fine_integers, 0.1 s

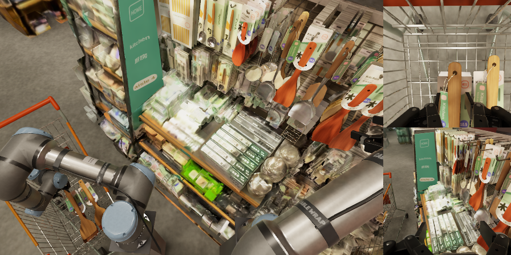R 219 -415 1416, 69 49 -53, 57 -82 -1, 88. L 226 813 518, -6 -6 -100, 72 -69 0, 43. Camera -125 8 1884, 55 3 -84, 7 -100 1
21946,-41484,141610,-24022,-7501,-13272,8759,22640,81302,51814,28536,12202,-1174,4333

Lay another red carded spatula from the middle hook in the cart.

21961,-41503,141613,-24021,-7503,-13272,8760,21943,81226,63378,28644,12244,-672,4378
